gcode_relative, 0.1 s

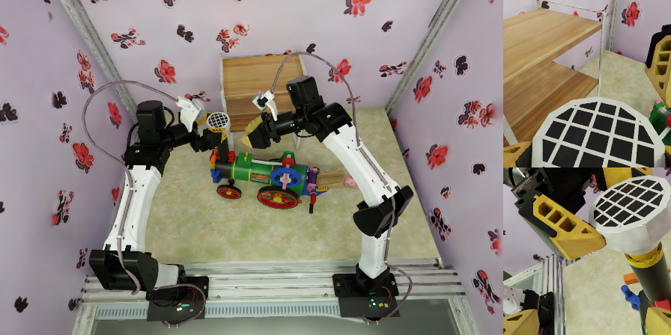R 335 61 383, -2 94 -35, 88 -15 -44, 60. L 377 152 382, 55 -80 -26, -82 -57 1, 66. Camera -129 44 961, 53 1 -85, -1 -100 -2

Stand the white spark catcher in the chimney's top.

T1 G91 G1 X0.0 Y0.0 Z0.0 A0.0 B0.0 C0.0 S60.6
T2 G91 G1 X-0.2 Y0.0 Z-1.7 A0.0 B0.0 C0.0 S59.6
